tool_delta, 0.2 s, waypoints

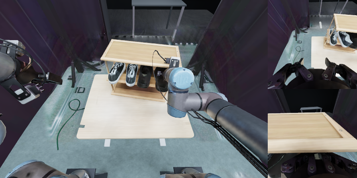R 208 464 476, 12 66 74, 99 1 -17, 16. L -353 337 291, -1 88 47, 100 1 0, 85. Camera 746, 1 79 61, 100 -1 0

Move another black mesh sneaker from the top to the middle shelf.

R504500514500501500540 L500500500500500500501
